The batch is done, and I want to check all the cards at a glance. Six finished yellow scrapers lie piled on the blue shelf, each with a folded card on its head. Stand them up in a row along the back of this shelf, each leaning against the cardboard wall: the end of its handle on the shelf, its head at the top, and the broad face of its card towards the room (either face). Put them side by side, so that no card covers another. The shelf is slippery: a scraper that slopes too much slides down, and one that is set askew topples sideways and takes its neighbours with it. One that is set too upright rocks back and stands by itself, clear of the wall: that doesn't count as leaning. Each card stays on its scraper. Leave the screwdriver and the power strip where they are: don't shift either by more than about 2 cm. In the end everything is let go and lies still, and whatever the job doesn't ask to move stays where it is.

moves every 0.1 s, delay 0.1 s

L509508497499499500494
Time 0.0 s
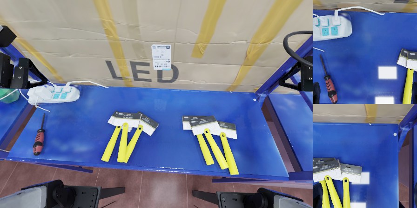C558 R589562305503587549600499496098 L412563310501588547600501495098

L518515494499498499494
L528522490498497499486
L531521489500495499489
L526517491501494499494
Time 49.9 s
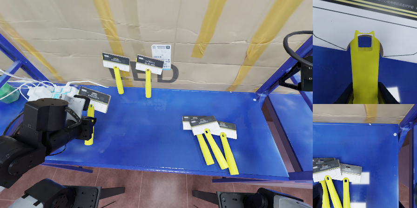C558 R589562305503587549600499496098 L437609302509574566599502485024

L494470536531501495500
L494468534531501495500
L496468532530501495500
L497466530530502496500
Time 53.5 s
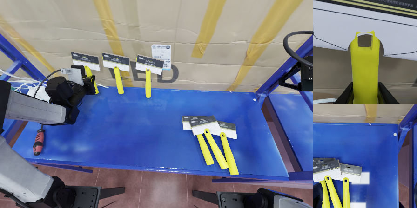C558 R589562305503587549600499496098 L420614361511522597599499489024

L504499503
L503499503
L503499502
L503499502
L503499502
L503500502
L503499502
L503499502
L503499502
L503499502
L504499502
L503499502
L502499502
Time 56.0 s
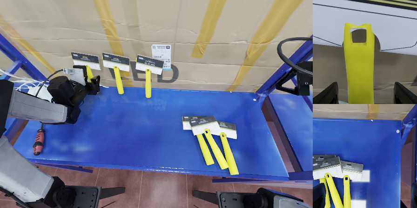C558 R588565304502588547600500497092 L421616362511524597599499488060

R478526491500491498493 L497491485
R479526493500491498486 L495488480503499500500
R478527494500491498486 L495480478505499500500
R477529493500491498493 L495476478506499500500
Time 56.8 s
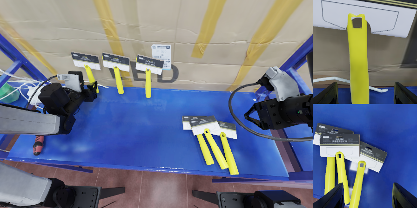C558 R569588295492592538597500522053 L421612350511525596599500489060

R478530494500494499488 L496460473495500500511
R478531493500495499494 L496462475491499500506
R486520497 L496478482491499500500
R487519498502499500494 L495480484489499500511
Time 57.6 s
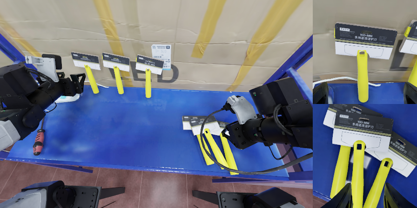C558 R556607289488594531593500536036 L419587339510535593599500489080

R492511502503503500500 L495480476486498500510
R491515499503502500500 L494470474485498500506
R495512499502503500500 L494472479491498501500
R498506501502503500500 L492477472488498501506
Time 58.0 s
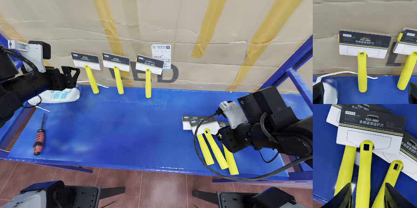C558 R553612288488594532593500537036 L419577335510545589599499489090

R500500503503503500500 L491486464481497501506
R500499502 L491486467483497501500
L491486464482497502500
L491499462479497501500
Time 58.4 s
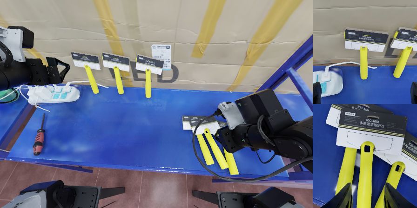C558 R553612288488594533593500536036 L418568329509556583600499490095

L491504465480497501500
L491505468483497501500
L492507470484498501500
R501502500 L492505473486498502500
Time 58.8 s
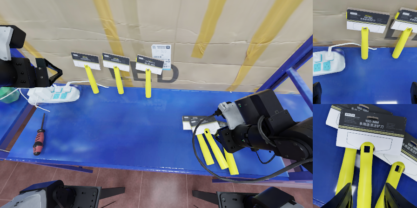C558 R553612288488593534594499535036 L416567320507570571600498492095

L493502478489498502500
L494502481492498502500
L493501484494498501500
L493500486495498501500
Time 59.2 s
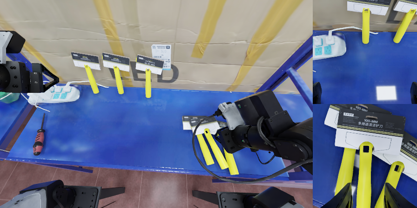C558 R553612288489593534594499535036 L415568315506578562600498492095

L493498487495498501500
L494498487495498501500
L494498490497498501500
L495498493498498501500
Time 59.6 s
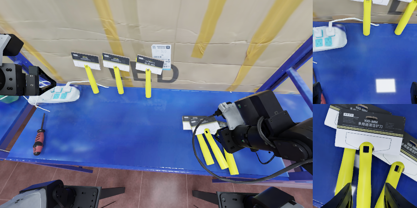C558 R553612289489593534594499535036 L414568312506582558600498493095

L495498495
L495496497
L496496498
L496496499502498501500
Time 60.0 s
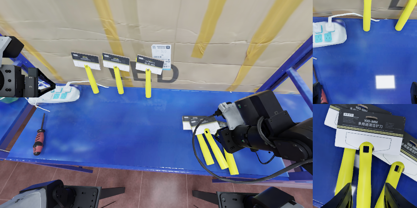C558 R553612289489593534594499535036 L414569310505583555600498493095

L495496499502498501500
L496496499502498501500
L496496499502498501500
L496496499502498501500
L496496499502498501500
L496496499502498501500
L496496499502498501500
L497496500
L498496500
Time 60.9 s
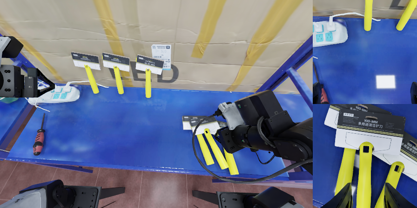C558 R553612289489593534594499535036 L414569310504583555600499494095

L499496500
L499496500
L500496500
L500496500
L500496500
L500496500
L500496500
L500496500
L500496500
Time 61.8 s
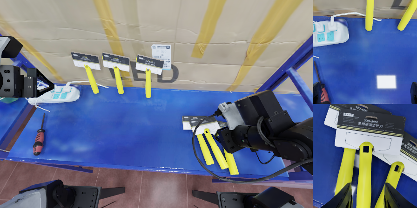C558 R553612289489593534594499535036 L413569310504583555600499494095

L500497500
L499498501
L499499501
L499499502
R501508498497501499500 L499499502
R501517497495502497500 L499499502
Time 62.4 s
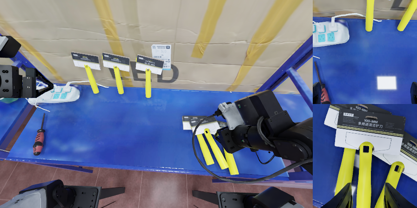C558 R553613288489593534594499535036 L413568310504583556600500494095

R501529495491503495500
R501533495490505494500 L499499501
R501524498493505495500
R502520500495504496500
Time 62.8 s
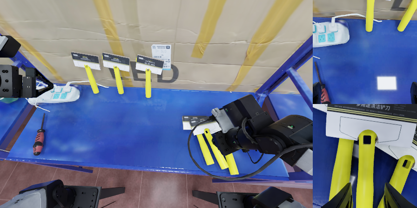C558 R553622286494597523594497534036 L413568310503583556600500494095

R502517501497504497500
R502515500497503498500
R502514499496502498500
R502511500497502498500
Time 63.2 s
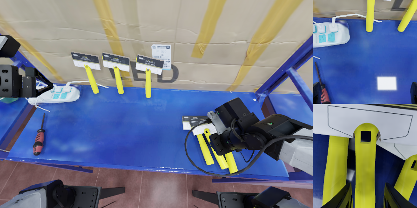C558 R554628286498598518595496532036 L413568310503583556600500494095

R502511500497502498500
R502509499498502499500
R502508499498502499500
R502507500498502499500
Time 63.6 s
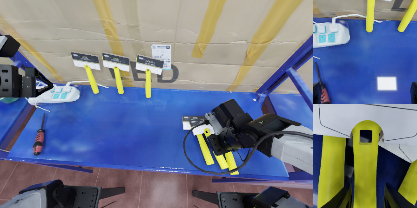C558 R554631285499599515595496532036 L413568310503582556600500494095

R502509499497502499500
R503509499496502499500
R502506499497501499500
R501503499
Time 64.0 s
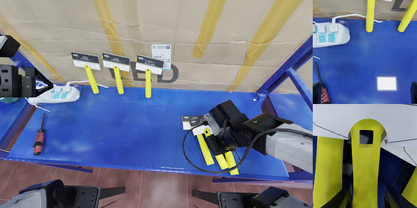C558 R554634285500599513595496532036 L413568310503582556600500495095

hold
hold
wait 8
R501500499500501500495
R501500499500501500495
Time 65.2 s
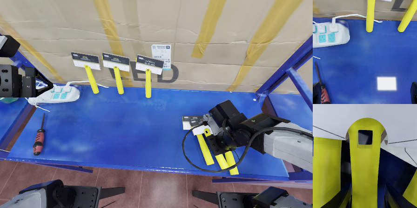C558 R554635285501599512595496531036 L413568310503582556600500495095

R501500500500501500495
R500500499500501500495
R500500499500500500495
R500500499500500500495
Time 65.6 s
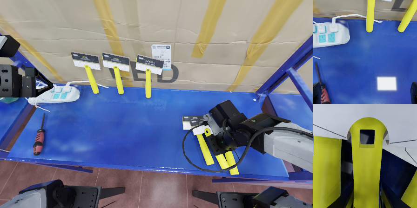C558 R554635285500599512595496531027 L413568310503582556600500495095

R500500499500500500495
R500500499500500500495
R500500499500500500495
R500500500500500500495
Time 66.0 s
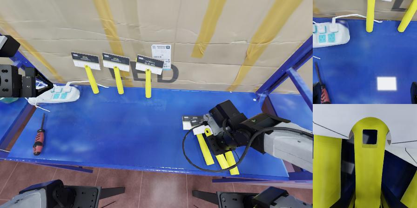C558 R554635285500599512595496531025 L413568310503582556600500495095

R501494499500500500507
R501487498
R499471496503501501500
R496455496506502502500
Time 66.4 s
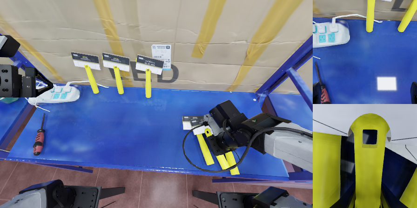C558 R554634285501599511595496531025 L413568310503582556600500495095

R490444500514503506500
R487441500519504507500
R487451503521506507500
R486459509523508506500
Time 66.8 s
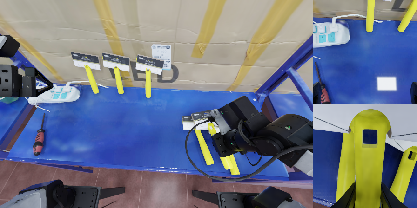C558 R551618283494597524596498529025 L413568310503582556600500495095

R485469519525510505500
R484473528527510505500
R483476536530511505500
R482479540531512505500
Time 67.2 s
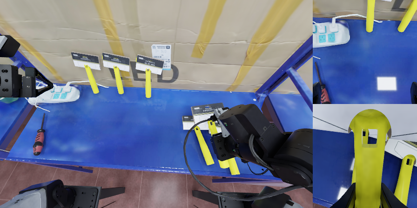C558 R547611285493590543597496524025 L413568310503582556600500495095

R481480542532512506500
R480478544534512507500
R480477544534511507500
R480475542533511507500
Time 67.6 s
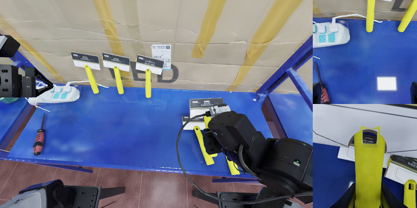C558 R542609293496577563598492516025 L413568310503582556600500495095

R481472540532510508500
R481471538531510509500
R483471534530509509500
R483471532528508508500
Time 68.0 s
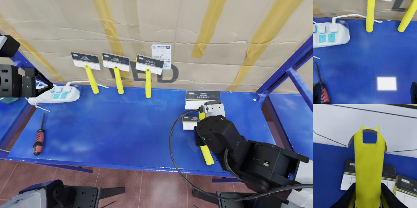C558 R538608302499561579599491508025 L413568310503582556600500495095

R484471530527507508500
R485470529526507507500
R486472527524506507500
R486472526523506507500
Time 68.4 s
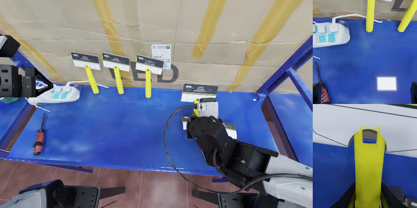C558 R534606309502546589600493502025 L413568310503582556600500495095

R487473527522505507500
R488474527521505507500
R489475531520505507500
R490476534520505507500
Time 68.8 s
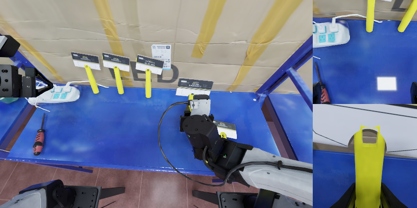C558 R530605316503534594600494499025 L413568310503582556600500495095

R491476540518505507500
R488473544517504507500
R486470548516503508500
R485472548514501508500
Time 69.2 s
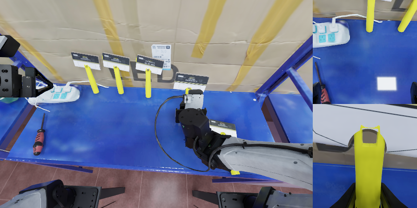C558 R529607327508526596600493494025 L413568310503582556600500495095

R485478547512500507500
R486482546510499506500
R485484545509498505500
R486485543509498505500
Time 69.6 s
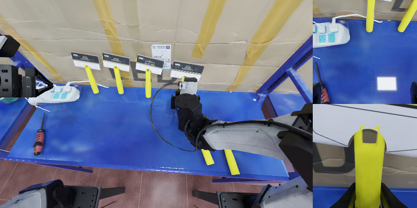C558 R526607341509522597600496491025 L413568310503582556600500495095

R488484531509498504500
R489489524507498504500
R490492520506499504500
R491490517506499504500
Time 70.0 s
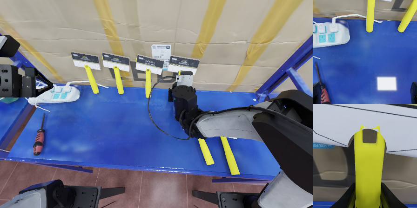C558 R524609349508521597600496492025 L413568310503582556600500495095

R493493514506500504500
R494494511505500504500
R494492510506500504500
R494492510505500505500
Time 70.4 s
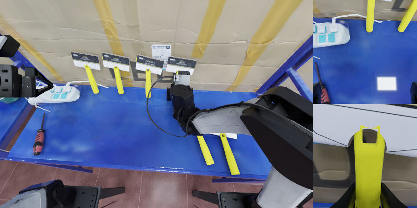C558 R523612352508523597600496493025 L413568310503582556600500495095

R495491509505500505500
R495490509505500505500
R495491508505500505500
R495493507504500505500
